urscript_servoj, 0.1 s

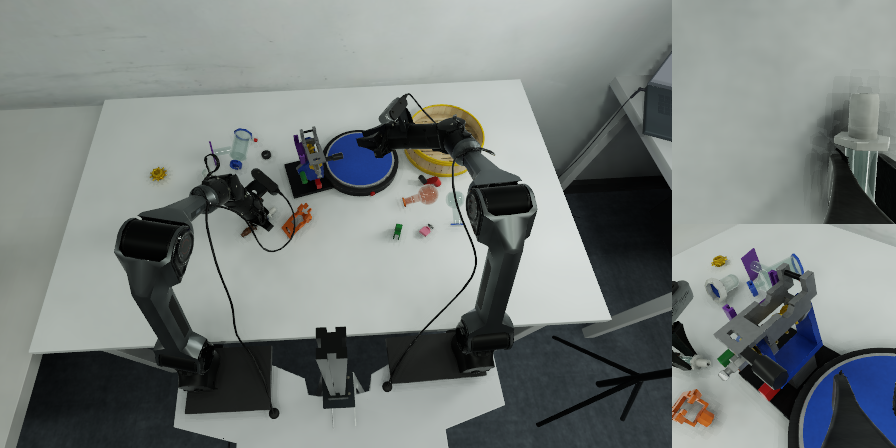R joints 1 119 -87 77 55 -93, 489 -102 162, 38 81 -45, 83 -51 -21, 27. L joints -13 108 -62 -16 36 47, 360 177 16, 17 -20 -96, -75 -67 0, 16. Camera -144 -4 924, 46 -1 -89, -6 -100 -1
servoj([0.0193, 2.0736, -1.5115, 1.3432, 0.9515, -1.6221]) # right
rq_move(185) # right
servoj([-0.2196, 1.8816, -1.0745, -0.2839, 0.6217, 0.8201]) # left
rq_move(215) # left

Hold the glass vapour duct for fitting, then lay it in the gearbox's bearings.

rq_move(183) # right
rq_move(251) # left
